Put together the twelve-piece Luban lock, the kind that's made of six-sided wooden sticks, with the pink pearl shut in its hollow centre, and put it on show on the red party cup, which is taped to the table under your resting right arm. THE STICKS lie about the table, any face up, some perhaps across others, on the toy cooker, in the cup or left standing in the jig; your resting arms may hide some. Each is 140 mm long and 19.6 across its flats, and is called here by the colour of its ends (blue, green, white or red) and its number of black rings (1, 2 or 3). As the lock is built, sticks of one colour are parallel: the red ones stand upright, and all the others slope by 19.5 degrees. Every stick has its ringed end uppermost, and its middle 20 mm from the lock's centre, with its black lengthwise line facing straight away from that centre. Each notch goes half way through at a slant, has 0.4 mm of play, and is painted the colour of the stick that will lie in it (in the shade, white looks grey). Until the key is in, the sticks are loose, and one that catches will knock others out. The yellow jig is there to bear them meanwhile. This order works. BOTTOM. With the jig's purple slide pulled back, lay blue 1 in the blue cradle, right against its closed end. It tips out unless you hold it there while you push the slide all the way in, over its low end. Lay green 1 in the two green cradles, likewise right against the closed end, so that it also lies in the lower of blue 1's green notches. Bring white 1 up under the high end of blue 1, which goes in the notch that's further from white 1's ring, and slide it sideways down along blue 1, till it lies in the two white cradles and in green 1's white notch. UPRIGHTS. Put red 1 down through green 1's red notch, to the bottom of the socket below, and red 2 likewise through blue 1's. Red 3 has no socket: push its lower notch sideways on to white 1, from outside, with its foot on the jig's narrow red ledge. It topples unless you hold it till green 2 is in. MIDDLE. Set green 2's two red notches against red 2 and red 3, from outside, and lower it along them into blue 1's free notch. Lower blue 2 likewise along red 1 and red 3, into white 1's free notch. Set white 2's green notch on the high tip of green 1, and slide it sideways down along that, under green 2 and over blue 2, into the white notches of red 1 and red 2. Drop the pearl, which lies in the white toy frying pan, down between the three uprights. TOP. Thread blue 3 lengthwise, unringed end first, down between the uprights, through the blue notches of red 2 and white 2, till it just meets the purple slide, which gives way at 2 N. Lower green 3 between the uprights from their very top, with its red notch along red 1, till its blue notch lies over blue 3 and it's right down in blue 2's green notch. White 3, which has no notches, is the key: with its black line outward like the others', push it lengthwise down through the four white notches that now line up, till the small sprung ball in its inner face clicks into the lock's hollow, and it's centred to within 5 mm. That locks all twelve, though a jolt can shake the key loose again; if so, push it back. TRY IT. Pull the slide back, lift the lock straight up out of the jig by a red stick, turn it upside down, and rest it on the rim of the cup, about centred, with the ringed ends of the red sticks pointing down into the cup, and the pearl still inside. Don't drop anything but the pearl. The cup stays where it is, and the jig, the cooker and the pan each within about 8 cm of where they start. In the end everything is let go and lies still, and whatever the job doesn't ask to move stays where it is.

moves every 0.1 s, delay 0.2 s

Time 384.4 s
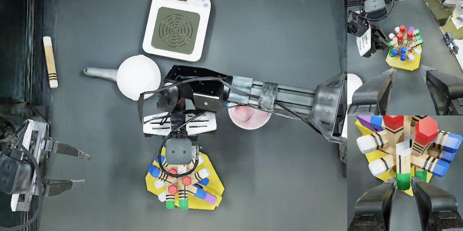C585 R493695238503578438400501496019 L450654232583552483480500402035

hold
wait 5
R500500500500499500515
R500500500500499500515
R500500500500499500513
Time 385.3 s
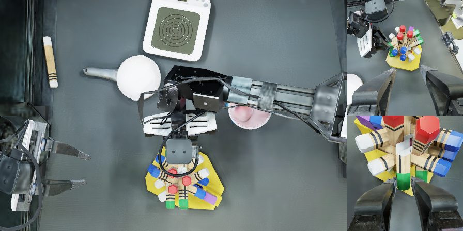C585 R493696238503578438400501496020 L450654232583552483480500402035

hold
hold
R499499501
R498499500
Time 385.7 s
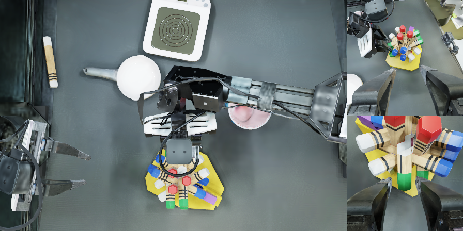C585 R493696238504578437400501496033 L450654232583552483480500402035

hold
R499498500
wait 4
R499494502500501501500 L500503502
R497488503500501502500 L499507504500499501500
R498479511 L495510509502500503500
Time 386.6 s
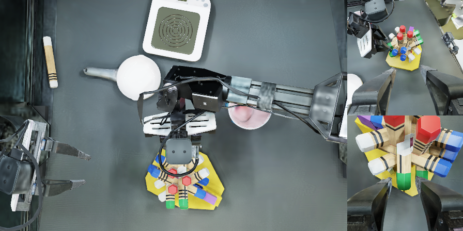C585 R493696238504578438400501496033 L450654232583552483480500402035

R499472517500502502500 L491514512503503505500
R507467518499508502500 L488518515504504508500
R513464517498514503500 L488519515502504509500
R521468508497519504500 L486521514502506510500
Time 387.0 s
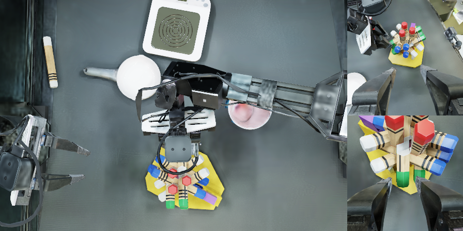C585 R492692240503578437400500496033 L449656235582555483477504403035

R526474500496521504500 L485520515501507510500
R527479497495522504500 L483520518502508510500
R528481495495522503500 L481519519502510510500
R528482495495522503500 L479519521503512510500
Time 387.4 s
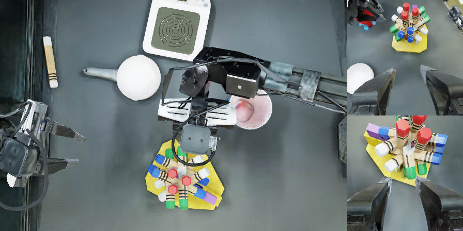C585 R499682243487575436401496516033 L444661242574564481468509406035

R527482496495522504500 L477520523504513510500
R518489498496515502500 L486511514502508506500
R518491499496516502500 L486511514502509506500
R522490497495519501500 L484514517505513507500
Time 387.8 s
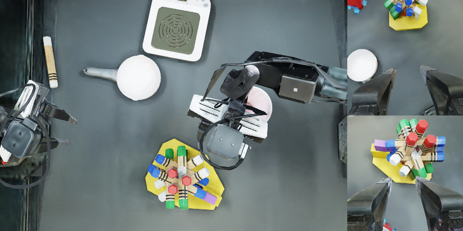C585 R508675240468571437408493539033 L436669251562575478455511412035

R517491499497515501500 L487511516503508506500
R518492497496515501500 L486511518503508506500
R522491495495518502500 L483514520505513507500
R526488495495521503500 L480517527507514509500
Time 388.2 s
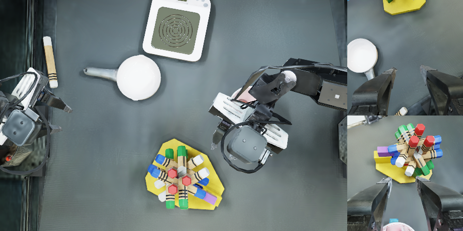C585 R514671239456568441416493554033 L431674257553581476443513419035

R527488495495521502500 L479519529508514509500
R518495497496514501500 L487512518504509506500
R518496497496514501500 L487512518504509506500
R522494495495517500500 L485514522507512506500
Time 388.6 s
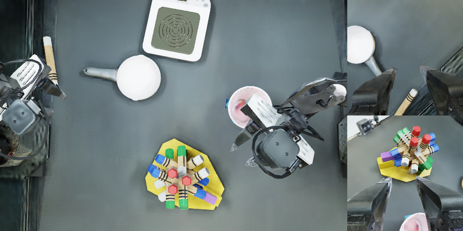C585 R522665238441563449430492571033 L424680267540589476429514431035

R516496495496513500500 L488511517505509504500
R518497495497513501500 L487512518505509505500
R522497496496517500500 L484515523507512507500
R516498497497513500500 L488511517505508505500
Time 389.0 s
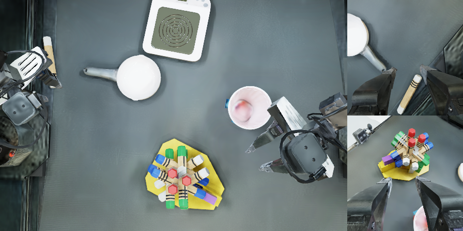C585 R528661236431559458444494583033 L419684274530593479420513441035

R515500497497511500500 L487513518505509505500
R518499498497514500500 L484516522507512507500
R514501498498511499500 L487512516505509505500
R511501498499508499500 L486513517505509506500
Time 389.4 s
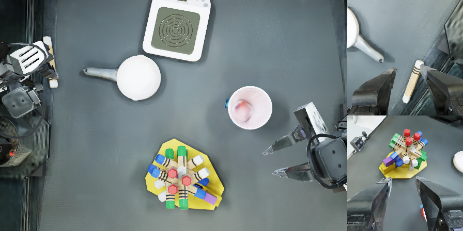C585 R535657235423556468459497591033 L414689281520596483412511454035

R511502500498510499500 L483517522506511507500
R508504500499508499500 L487513516504508505500
R507505499501505499500 L487512517505508505500
R506506500500506498500 L486514517506510506500
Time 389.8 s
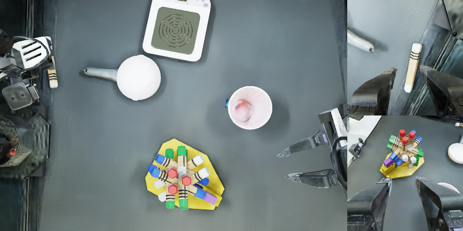C585 R540654234419553475471500596033 L409695289511599489406507466035

R505505501500506499500 L486515517506509506500
R503505500501504499500 L489516510503506504500
R502506501501503498500 L491517504501504503500
R501506501501503499500 L492517499500503503500
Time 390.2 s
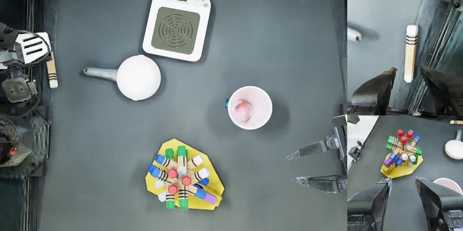C585 R543652233417553480477501597033 L405699296504600497403503477035

R501507501501503498500 L493515497499503502500
R500507500 L494513496499502502500
R499508501501502498500 L494512496499501502500
R499507501 L494511495
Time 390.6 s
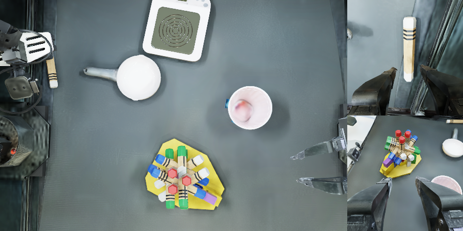C585 R544652233417552483481501598033 L404703299502600500402502481035

R499508500 L496506495499501501500
R498508500 L498502494
R498508501 L498501494
R498509500 L498501494
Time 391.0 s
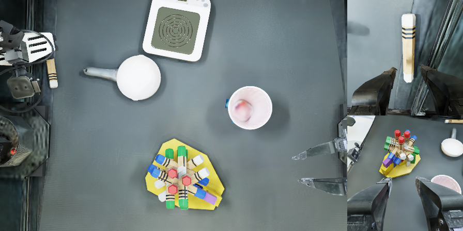C585 R545651233416552484482501598033 L403705300501600501402501482035

R497508500 L498501494
R498507500 L498501494
R498504500 L498501495
R499503500 L498501495
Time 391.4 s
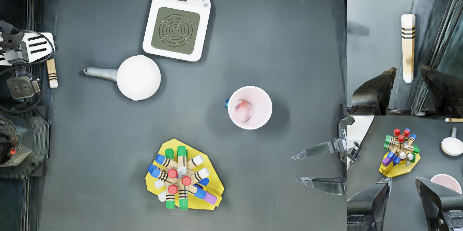C585 R544652233417553484482501598033 L403705300501600501402501482035

L499501495
L499501496
L499501497
L499500498
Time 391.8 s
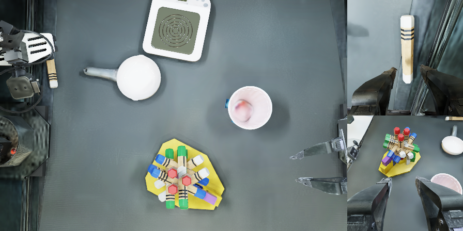C585 R544653233417554485482501598033 L403705300500600500402500482035

hold
hold
hold
hold
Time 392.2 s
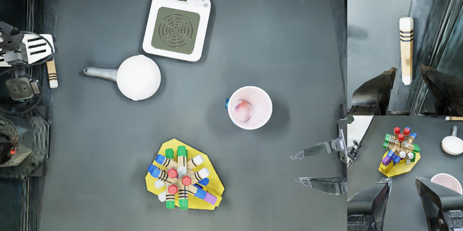C585 R544653233417554485482501598033 L403705299500600499402500482035

L500508500
L500515500
L500516500500501500500
L500515500
L500514500
L500512500
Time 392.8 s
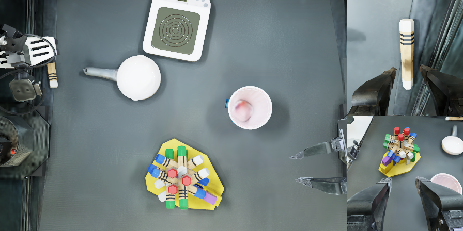C585 R544653233417554484482501598033 L403709299501600500401500483035

L499509499
L500507500
L500509499
L499510499
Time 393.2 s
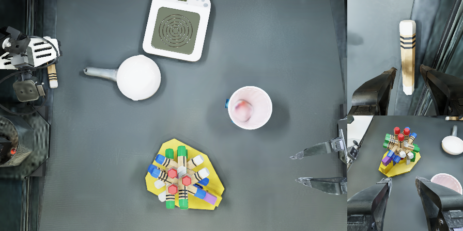C585 R544653233417554485482501598033 L403712299501600500401501483035

L499510500
L499507500
L500505500
L499503499
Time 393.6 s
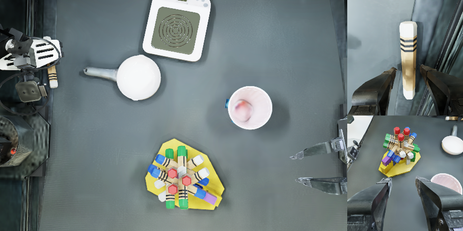C585 R544653233417554485482501598033 L403715299501600500401501483035

L499502499
L499502499
hold
hold
hold
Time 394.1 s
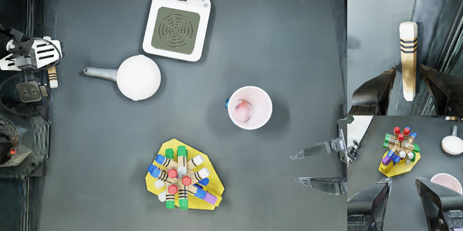C585 R544653233417554485482501598033 L403716299501600499401501483035

hold
hold
L500500500500500500465
L500500499500500500465
L500500500500500500478
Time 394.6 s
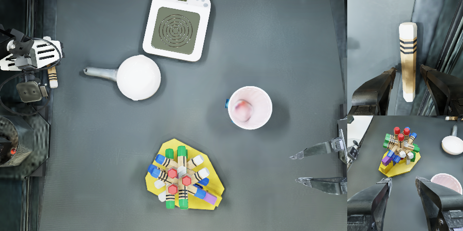C585 R544653233417554485482501598033 L403716299500600499401500484028

L500500500501500500479
L500500500501500500479
hold
hold
hold
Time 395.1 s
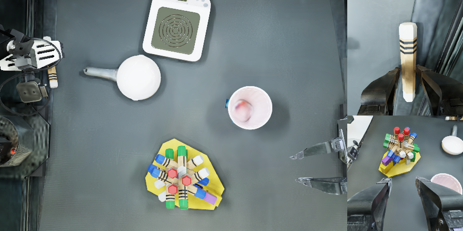C585 R544653233417554485482501598033 L403716299501600500401500484022

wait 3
R499500502501500499500 L503496503501500499490
R497500503 L506493504502500499490
R494498507498501499500 L506482503502499498490
R491494511495503499500 L507470503503499498490
R488491515492504499500 L514463500504495496490
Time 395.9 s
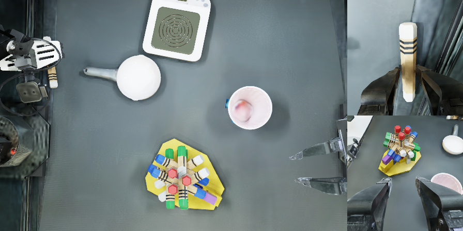C585 R544654233418555484481500598033 L403715298501600500401501484022

R487489514490503500500 L522461498506491494490
R490489510492502501500 L520471498505493494490
R488488512489503500500 L524474496506490493490
R484486515487502500500 L529472494507486491490
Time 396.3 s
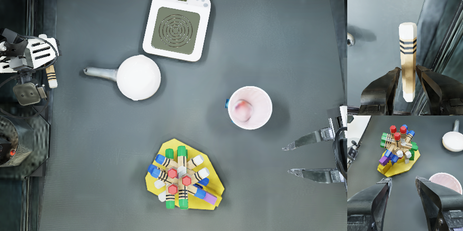C585 R541654238419556482484508598033 L407705297504600503403505477022

R480485523484504500500 L535470491508484490490
R479484526482504499500 L536469491508484489490
R478483525482503499500 L536469491508484490490
R478483524482503499500 L536468492509484490490
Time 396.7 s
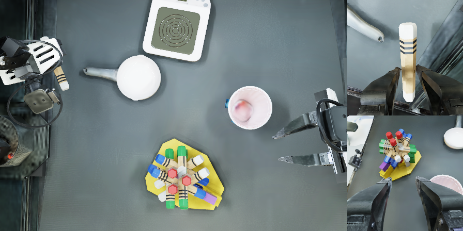C585 R536653244420556476487523596033 L416697293511599512410515460022

R479484523482503499500 L536469492509485490490
R479484524483503499500 L535470492509485491490
R479483525484502499500 L535469492509485491490
R479483525484502500500 L536469492509486491490
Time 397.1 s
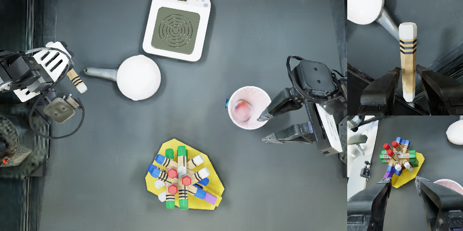C585 R528651252422553467493545589033 L426689289517596523423528443022

R479482525484502500500 L537468492509485490490
R479482524483503500500 L537467492510485490490
R480482524484502499500 L538466491510485490490
R480482524484502499500 L539466491510484490490
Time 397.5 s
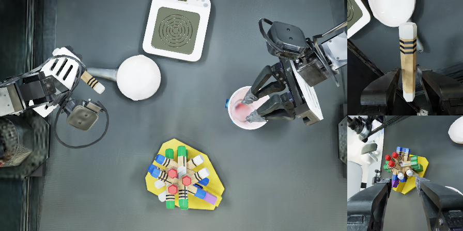C585 R521649260424549459498562578033 L437681285520591536439540431022

R481482525485502500500 L538465491510484489490
R481482525485502500500 L537465490510484489490
R488484517491502501500 L527474494507490492490
R488483517491502501500 L527474494507490492490
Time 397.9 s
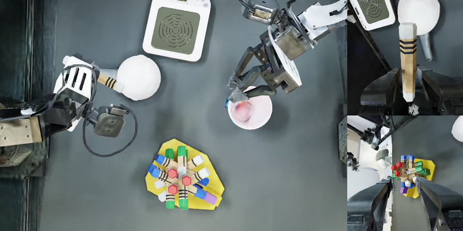C585 R514647268425544451504577563033 L448672282519585550459553425022

R485481519489502501500 L530471493507486491490
R489483515492501502500 L525475493506491492490
R489482516491501502500 L526474491506490491490
R485480518489501501500 L530470492508486490490
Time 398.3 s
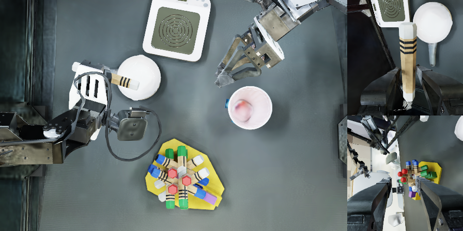C585 R508645274425540447509585551033 L456665279516579559474561425022

R489482514492501502500 L524474493506490491490
R486484510493501502500 L524474492506491492490
R483484506493501502500 L524473493506489491490
R482485505493501502500 L524473493506489491490
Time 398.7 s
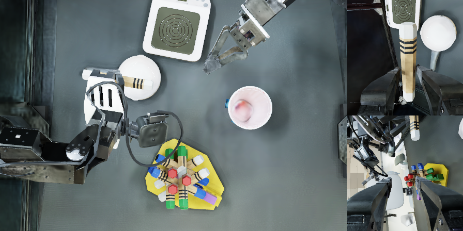C585 R503644278425535443512591540033 L464659277513574566488567427022

R485486498497500503500 L521476494506491492490
R489487494500499504500 L519478495505493492490
R492487493501499504500 L516480495504494492490
R494487494502499504500 L513481496503495493490
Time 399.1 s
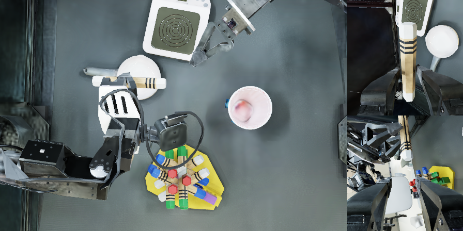C585 R498645280425532442515594531033 L470654275508569572500572430022

R495486495502499504500 L512482497503495493490
R495485495502500504500 L511483497503496493490
R496485495501500504500 L510484497502496494490
R496485496501500505500 L509484497502497494490
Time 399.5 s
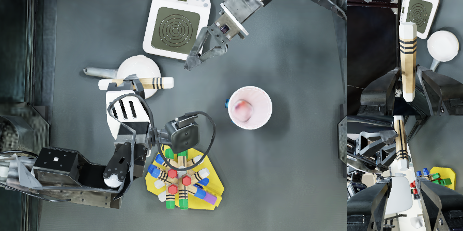C585 R496645279425532442515594531033 L473651274506567574507574433022

R499484495502499505500 L506486499502498494490
R502483495502499504500 L505487499501499494490
R502483496502499504500 L504488499501499495490
R502483496502499504500 L504489499501500495490
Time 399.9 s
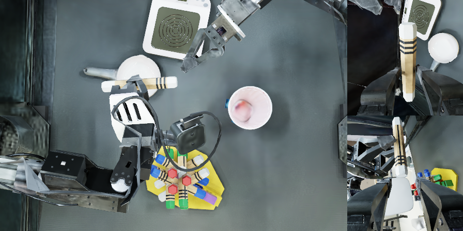C585 R495645278425531442515594531033 L475650273505566575509575434022

R502483496502499504500 L503489499501499495490
R502484496502499504500 L503489499501499495490
R502484497503499504500 L503490499501500496490
R502483496502499504500 L501493500
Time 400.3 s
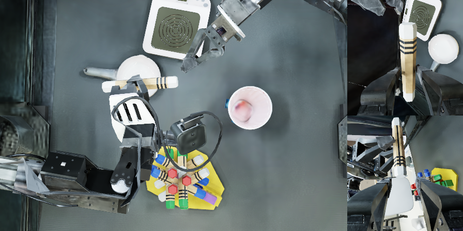C585 R494645278425531442515594531033 L475649273505565576511575435022

R502485497502499504500 L500495501
R501487497502499504500 L500496501
R501492499502500502500 L499497500
R501496499 L499498500
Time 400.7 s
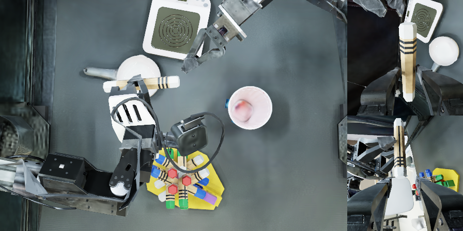C585 R495643278425530442513594531033 L476648273507564576513575435022

R500498500
hold
hold
hold
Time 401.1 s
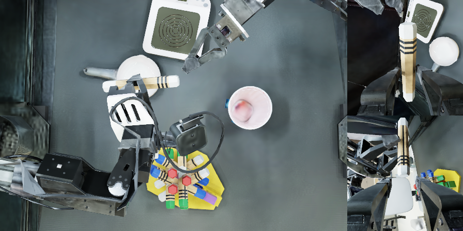C585 R495641277424530442512594532033 L476647273507564576513575435022

R495503496
R490506493499500499500
R489506492
R490507493
R490508497
R490509498
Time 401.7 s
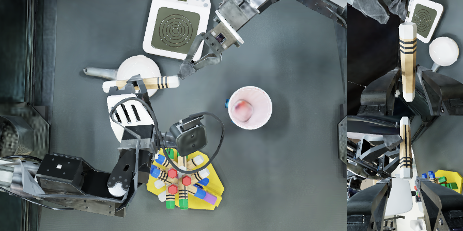C585 R493641274424530442511594534033 L476647273507564576513575435022

R493508499
R493508499
R492508498
R492509497
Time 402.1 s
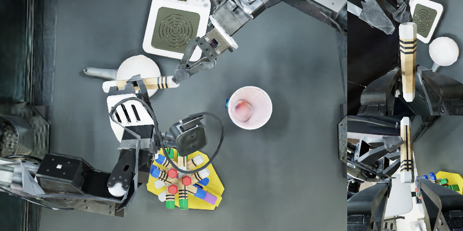C585 R491642273424530442511594534033 L476647273507564576513575435022

R492509497
R494507498
R496507500
R498506502
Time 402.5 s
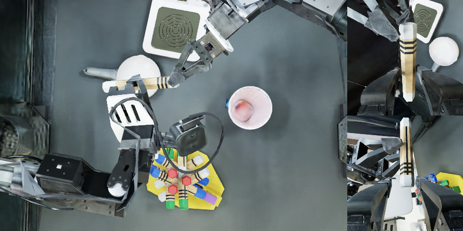C585 R489643272424530442511594534033 L476647273507564576513575435022

R498506502
R497506501
R497506501
R498504500
R499503501
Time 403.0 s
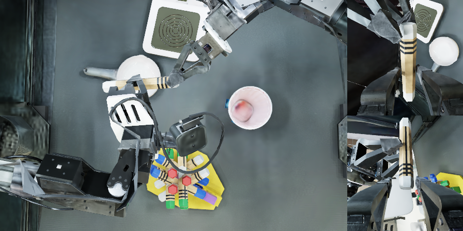C585 R488643272424530442512594533033 L476647273507564576513575435022

hold
hold
hold
R500499500499500501466
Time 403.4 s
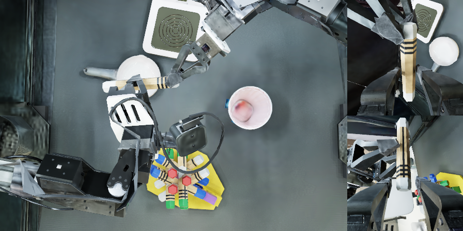C585 R488644272425530442512594532033 L476647273507564576513575435022

R500499501499500500466
R501501500500500500479
R501500500500500500479
R501501500500500500479
